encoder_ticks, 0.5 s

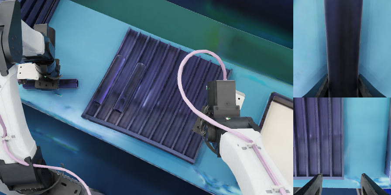R joints 26 98 51 -25 8 25, 315 -101 193, 33 1 -95, 0 -100 -1, 45. L joints 30 137 61 -13 -12 -86, 271 428 19, -9 18 -98, 90 44 0, 31. Camera 65 -25 959, 30 14 -94, 43 -90 0
2348,3167,2627,1759,2140,2335,45,2389,3605,2742,1895,1915,1071,31

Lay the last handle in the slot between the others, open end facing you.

2348,3167,2627,1759,2140,2335,46,2361,3434,2719,1757,1913,1110,20
